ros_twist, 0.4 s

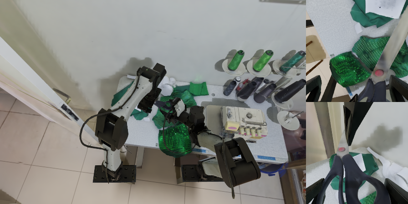R 310 -43 245, 65 72 -22, 75 -66 5, 74. L 310 44 269, 2 2 -100, 91 -41 1, 89. Camera -81 30 1048, 46 0 -89, -1 -100 0

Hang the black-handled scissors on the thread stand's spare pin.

right_twist: {linear: {x: -0.050, y: -0.215, z: 0.078}, angular: {x: -0.08, y: 0.13, z: -0.99}}
right_gripper: {position: 0.058}
left_twist: {linear: {x: -0.046, y: 0.053, z: 0.023}, angular: {x: -0.01, y: 0.01, z: 0.00}}
left_gripper: {position: 0.098}
